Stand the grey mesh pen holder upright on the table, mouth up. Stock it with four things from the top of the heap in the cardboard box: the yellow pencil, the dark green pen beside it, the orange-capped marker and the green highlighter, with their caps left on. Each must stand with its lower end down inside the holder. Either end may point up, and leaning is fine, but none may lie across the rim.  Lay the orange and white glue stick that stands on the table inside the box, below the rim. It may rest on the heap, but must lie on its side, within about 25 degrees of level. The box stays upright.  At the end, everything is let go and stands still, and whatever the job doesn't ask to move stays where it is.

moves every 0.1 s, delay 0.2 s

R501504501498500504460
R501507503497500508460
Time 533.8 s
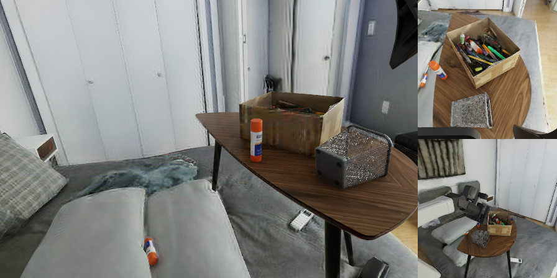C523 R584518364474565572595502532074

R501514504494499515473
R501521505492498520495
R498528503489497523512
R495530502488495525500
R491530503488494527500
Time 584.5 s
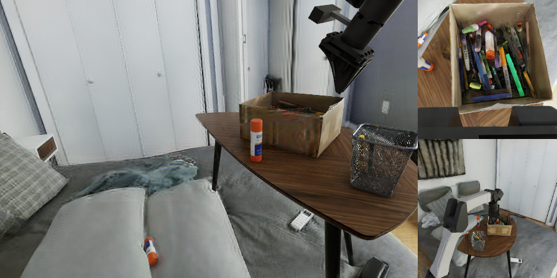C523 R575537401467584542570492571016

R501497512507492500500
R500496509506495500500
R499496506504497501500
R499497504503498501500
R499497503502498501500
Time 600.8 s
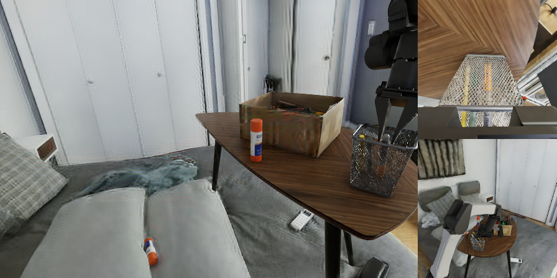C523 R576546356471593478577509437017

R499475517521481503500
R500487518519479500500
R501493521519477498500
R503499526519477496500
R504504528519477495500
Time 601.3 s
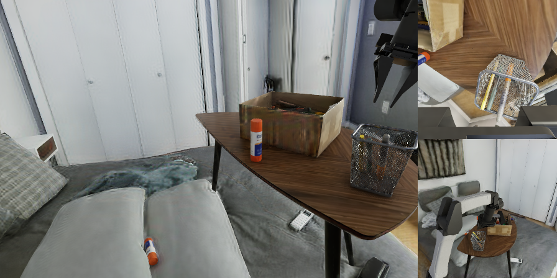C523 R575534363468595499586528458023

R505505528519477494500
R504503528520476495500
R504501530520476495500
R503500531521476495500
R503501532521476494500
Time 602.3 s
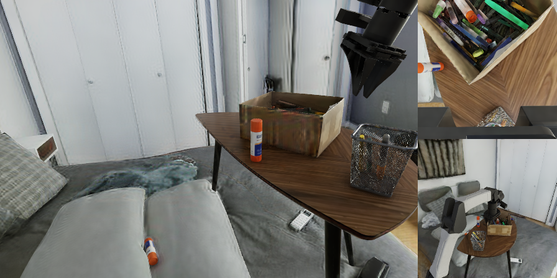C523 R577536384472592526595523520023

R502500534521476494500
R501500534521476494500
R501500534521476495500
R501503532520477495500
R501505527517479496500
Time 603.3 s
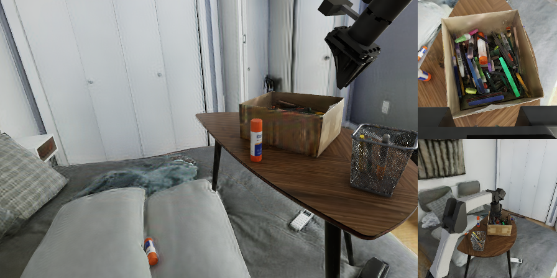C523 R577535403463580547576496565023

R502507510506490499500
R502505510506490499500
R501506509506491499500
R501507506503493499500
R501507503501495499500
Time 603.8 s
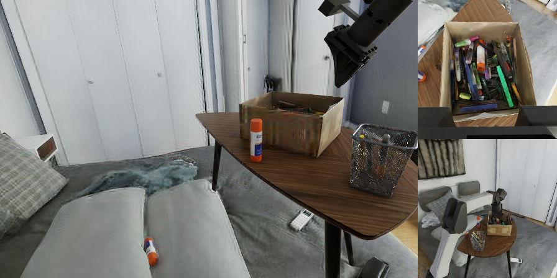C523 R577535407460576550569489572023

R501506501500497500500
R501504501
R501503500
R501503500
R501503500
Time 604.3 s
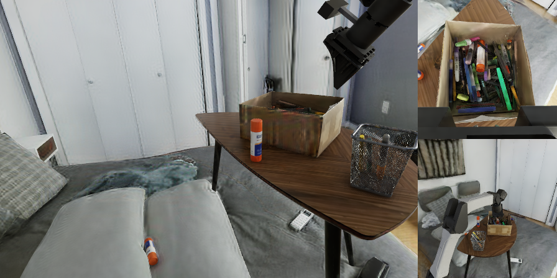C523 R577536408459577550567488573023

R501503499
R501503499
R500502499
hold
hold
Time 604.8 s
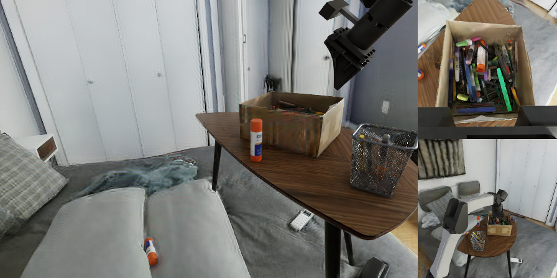C523 R577537408458576549566488574023

hold
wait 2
R498503512501500498500
R495507524502500497500
R493513536502500496500
R493517539502500495500
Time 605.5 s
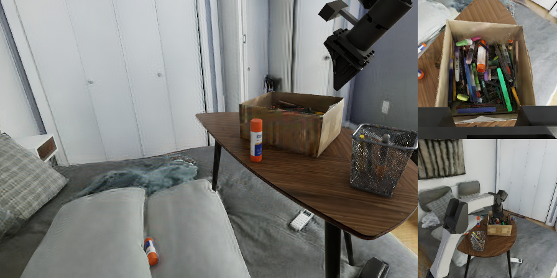C523 R576539413458576550566487574023

R495515533501501494500
R495521525500501495500
R495526519499500495500
R496520510498500496500
R496524509498500497500
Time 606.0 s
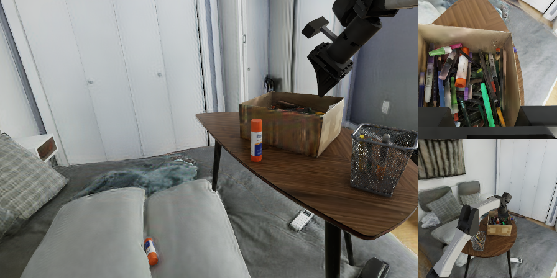C523 R575547426461576552566483573023

R496524507499500497500
R496518507
R495517509
R495517509
R496513507
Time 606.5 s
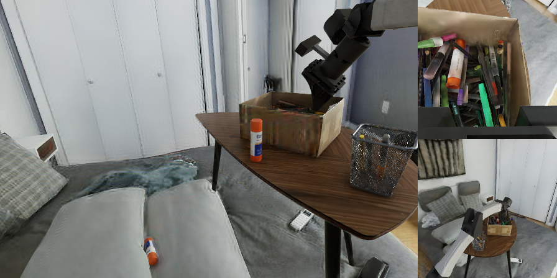C523 R574557429462578550565484574023

R496512506
R496513505
R496514505
R496515504
R496514503
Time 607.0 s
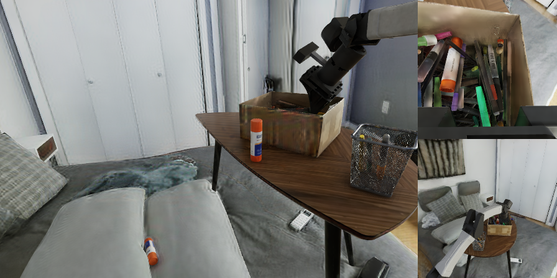C523 R574561431462577551565483574023

R496514503
R496513503
R497513503
R497511502
R497509501
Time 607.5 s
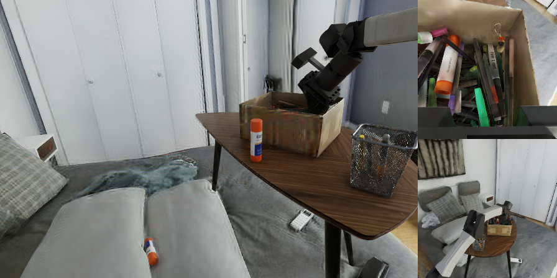C523 R573564432462577551565483574023

R497507501
R497506500
R498504500
R498502500
hold
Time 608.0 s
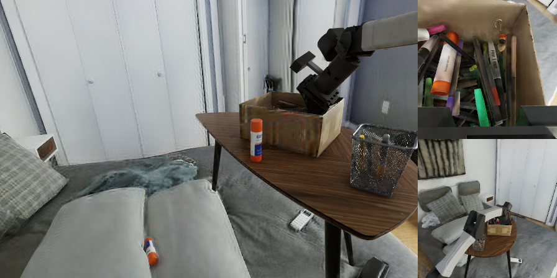C523 R573567432463578550565483574023

R501498501
R501498501
R501498501
R501498501
R500498501
R500497501
R500498501
R501498501
R500498500
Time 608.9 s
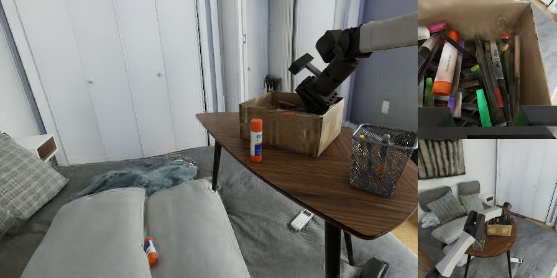C523 R573567432464578551565482574023

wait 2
R497498498499500500493
R494498495499500500493
R495499495499500500480
R495501494498500500487
R497501495499501500490
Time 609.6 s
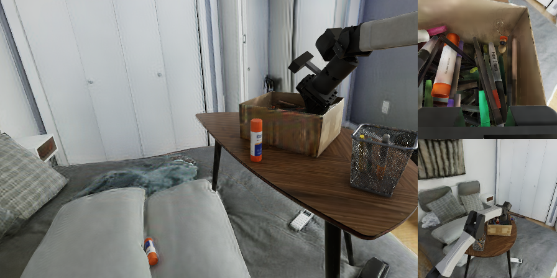C523 R572566433463578551565482574010

R498501496499501500490
R498501496499501500490
R494488496501501501490
R490474497504501502490
R488452497508501504490
R487429499513500505491
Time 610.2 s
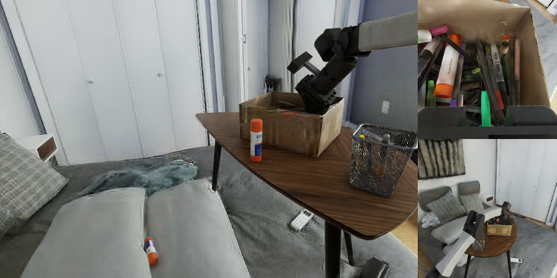C523 R571566432464578551565481574009

R489415492512504506491
R493424497512504506491
R500430490508508506491
R505454478499512505491
R508471466490517505491
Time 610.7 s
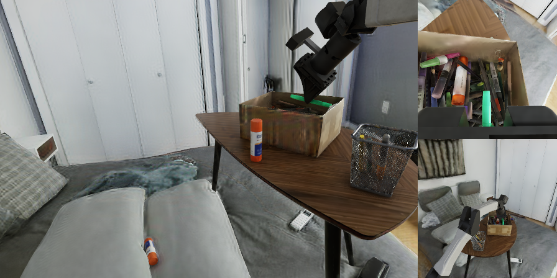C523 R568545430462570560569478569009

R509480457485519505491
R509482452483521505491
R510483449482522505491
R511482449482522505491
R511482449483523505491
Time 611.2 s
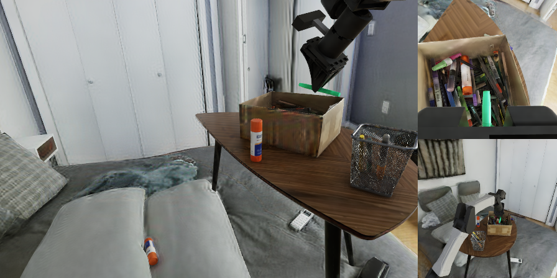C523 R570541418471578556582490556009

R511484448483523505491
R510486448482523505491
R509486449483523505491
R509486449483523505491
R509487447483523505491
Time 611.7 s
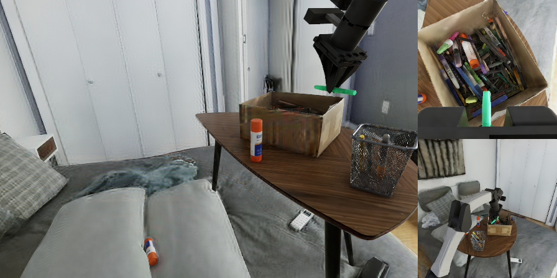C523 R572538402480587545594505533009

R509486448483522506491
R509485449483522506491
R508485450483523506491
R508486450483523505491
R508487449483523506491
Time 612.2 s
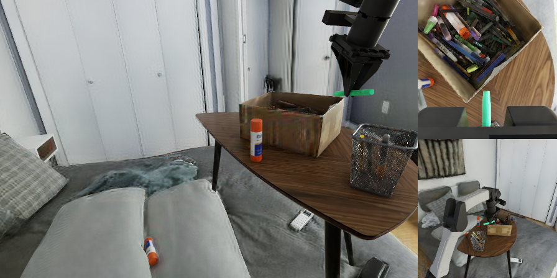C523 R575537386486595530599513506009

R508487449483523506491
R509488450483523507491
R508488452484523507491
R506489455485522507491
R504489460487520506491
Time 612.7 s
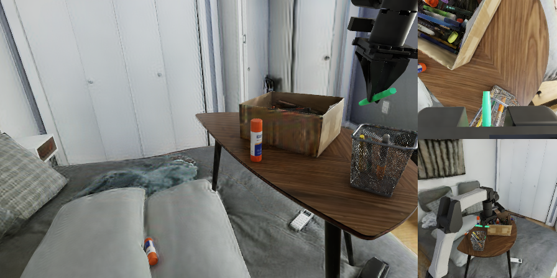C523 R578536367488599510595514474009

R502490467489517506491
R501490477493512505491
R501490481494510505491
R501490483495509504491
R501491482496509504491
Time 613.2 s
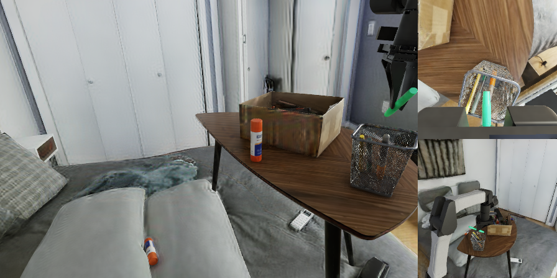C523 R579536358487599500590512458009

R501490483496508504491
R501490484497507504491
R501490486497507504491
R501491486497507504491
R501491488498506504491
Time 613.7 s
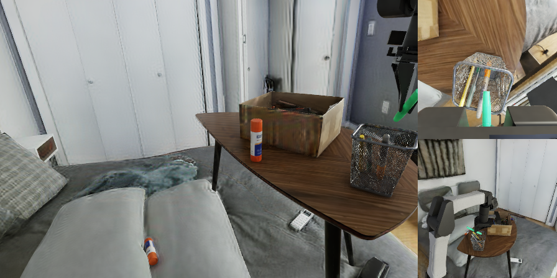C523 R580536353485599496586511450009

R500491491499504503491
R500490494500503503491
R500490495500502503491
R500490495501502503491
R500490495501502503491
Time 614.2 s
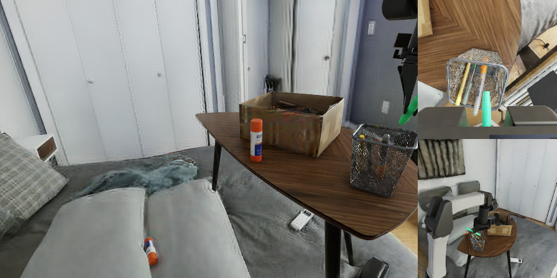C523 R580536352484599494584511447009

R500492496
R500495497
R500499498
hold
hold
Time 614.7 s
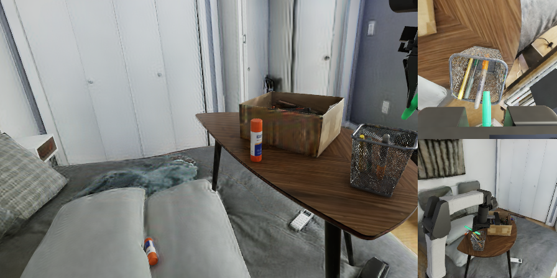C523 R580534350481598496583514446009

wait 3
R500514503496500498491
R500527504493501497491
R500539506489501496491
R501545508488502496491
R500542511490501496491
R500529510495501497491
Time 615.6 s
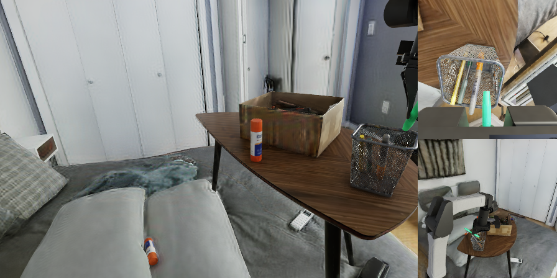C523 R580542350483597485582506444009

R500523509497501497491
R501521508497500497491
R501523508496500497491
R502524507496500497491
R502521508497500497491
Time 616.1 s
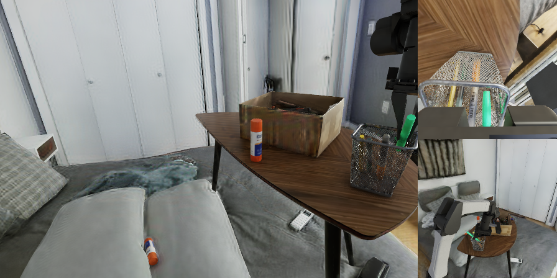C523 R580549351485597479582500442009

R502518507498500497491
R502517507498500497491
R502518507498500497491
R502517507498500497491
R502514507
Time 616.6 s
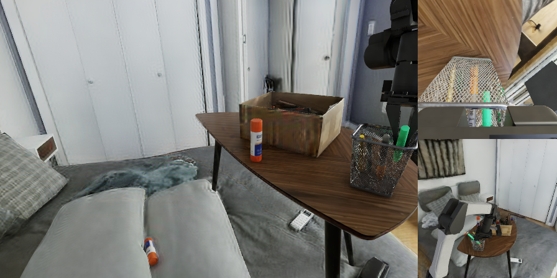C523 R580554352486596475581497442009

R502511506
R502509506
R501508506
R501508506
R501507506
R501505505
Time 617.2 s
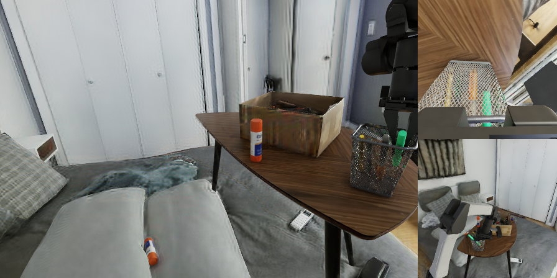C523 R580556352487595473581495442009

R500502504
R500501504
R500500503
R499500503
R499500502
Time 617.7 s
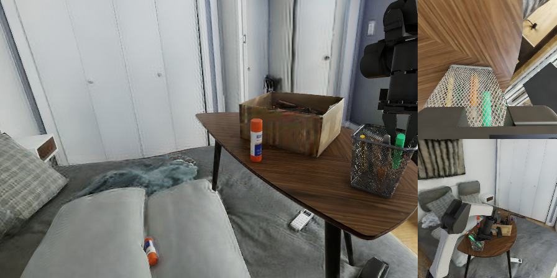C523 R581557353488596473581494442009

hold
hold
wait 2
R499500500500500501514
R500500500500500501509
R500500500500500501508
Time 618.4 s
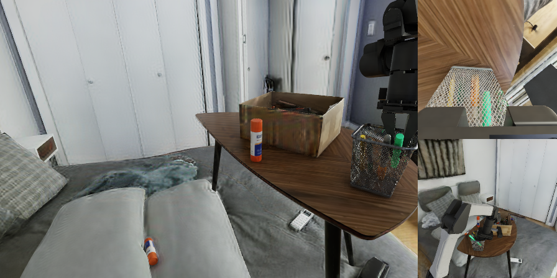C523 R580557354488596474581494442015

hold
R501500497
R501500496
R501500496
R501500497
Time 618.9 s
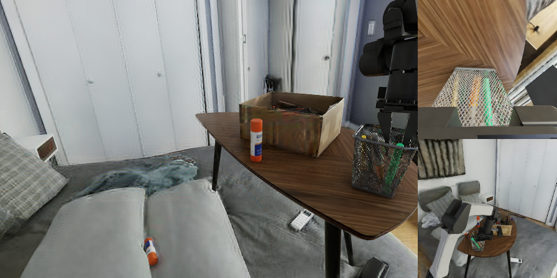C523 R580557354488596475581495442017

R500486496502500502500
R499472495506500503500
R496450494513500506500
R493430493519499508500
R485433497523498505535
R477446502525496501535
R469470509525496496524
R466486514525496492500
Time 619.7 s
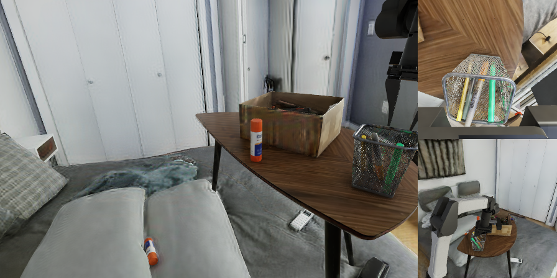C523 R578539354483598495582512444050

R467493522527498491500
R470495525528500490500
R471494526529501490500
R471492527530501490500
R471491527531501491500
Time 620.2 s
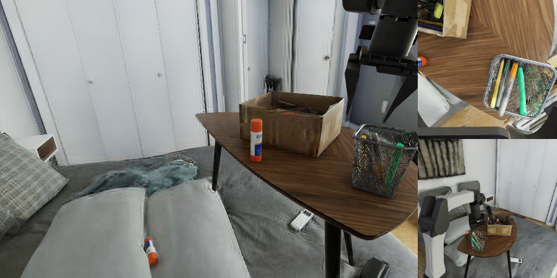C523 R563539357493598520589515457053

R471490528531501491500
R471490528531501491500
R470489529531500491500
R470492529530500491500
R470496529529500490500
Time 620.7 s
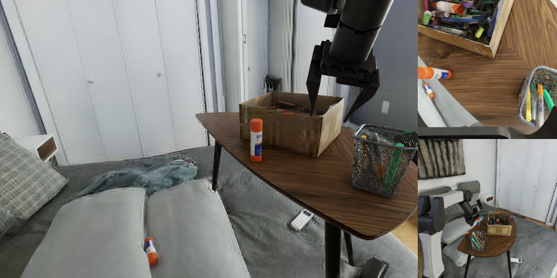C523 R549539364502586551593517468053

R471500528529500490500
R472501527529500489500
R473502525529499490500
R474501525530499490500
R477504524530498491500
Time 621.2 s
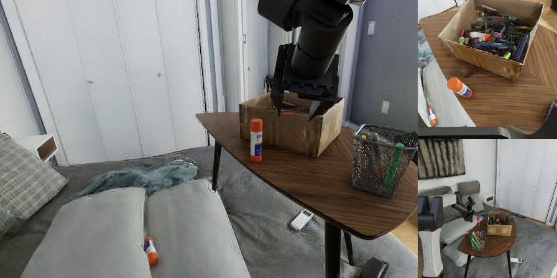C523 R537542371509565575597513478053

R478505524531498492500
R480508523531497493500
R480509522531497494500
R482508519530496496500
R484504517528497498500
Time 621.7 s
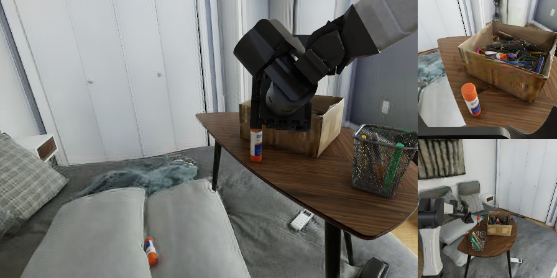C523 R531553377510537592599504488053

R486497514525497500500
R488486511520499503500
R490484508517499504500
R492485505515499504500
R494493503513499502500
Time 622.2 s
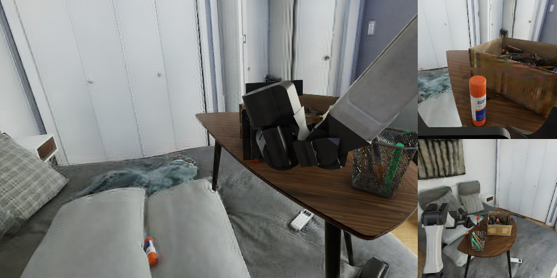C523 R527560382507514599600499493053

R496500500510499500500
R496501499509499499500
R496499499509498500500
R495499500508498500500
R495498499507498500500
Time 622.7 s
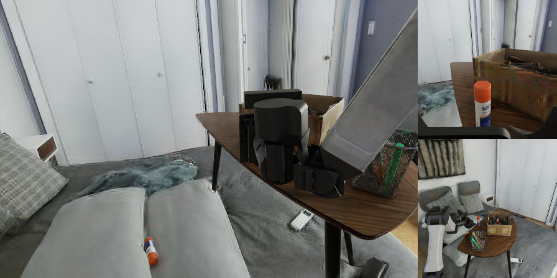C523 R526562383505503600600499495053

R496496498505499500500
R496494498504499501500
R495493498503499502500
R495494498
R495497497
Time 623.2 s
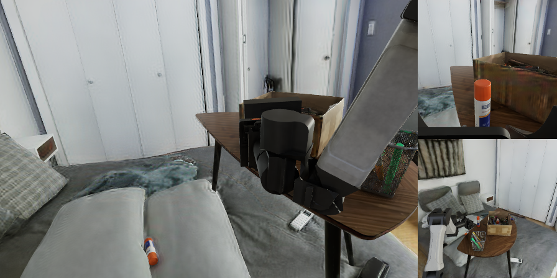C523 R526562384505497600600499495053

R496498498
R497499499
hold
hold
hold
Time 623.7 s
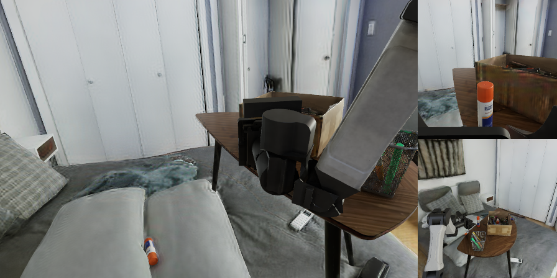C523 R525562383504497600600500496053

hold
R500500511
R500500520
R500501523
R504504523
R504506520
R502507516498499497500
